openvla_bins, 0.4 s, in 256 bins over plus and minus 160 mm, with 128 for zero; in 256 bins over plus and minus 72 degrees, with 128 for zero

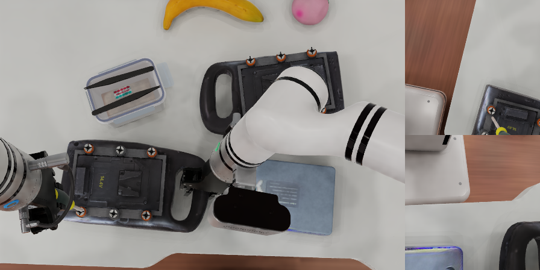R -4 90 763, -30 38 88, -95 -18 -24, 34. L -179 76 564, -1 24 97, -21 -95 24, 20. Camera 800, -7 -27 -96

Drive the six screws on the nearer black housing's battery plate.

128 128 128 128 128 128 0 121 130 135 128 121 104 0
